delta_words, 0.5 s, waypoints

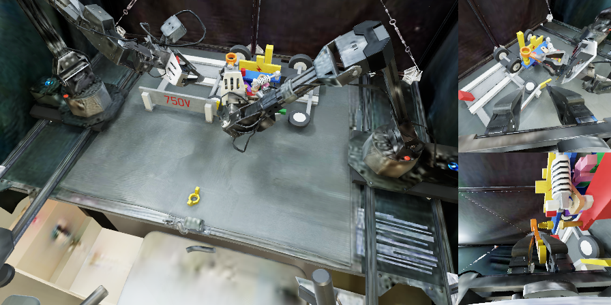R -1 531 687, 1 -1 100, 0 100 1, 8. L -94 516 655, 72 56 41, 50 -3 -86, 46. Camera 708, -1 81 59, 100 1 0

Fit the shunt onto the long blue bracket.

R left 1 up 12 away 1 tipaway 1 tipleft 1 close 8 L left 2 down 10 away 2 tipaway 1 tipleft 2 close 1
